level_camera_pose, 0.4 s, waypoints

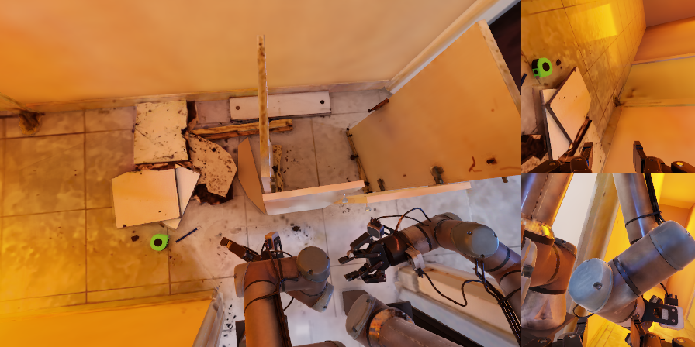R 263 766 -144, -93 8 -37, -37 -25 89, 45. L -58 863 -85, -82 39 41, -31 -92 25, 45. Camera 1241, 5 99 14, 100 -5 0
R566691214407508463463475589045 L486716229418539541469408525045

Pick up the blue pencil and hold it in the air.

R564706218404501470471484594045 L468753230436573523450438560045
